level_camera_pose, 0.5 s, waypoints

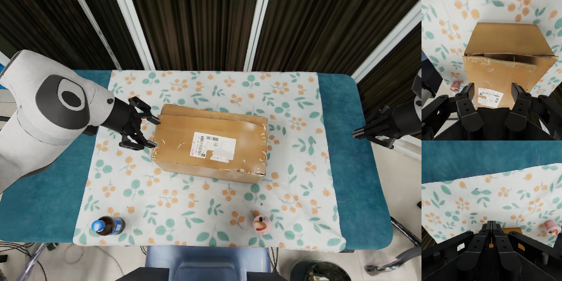R 423 596 248, -37 93 6, -17 0 -98, 1. L -165 587 250, 55 83 -3, 6 0 100, 61. Camera 839, -1 93 36, 100 1 0
R606649312463593506483500402001 L459647312555583497506500600061

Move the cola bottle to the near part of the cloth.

R606649312463593506483500402000 L429646275543590499502500600060
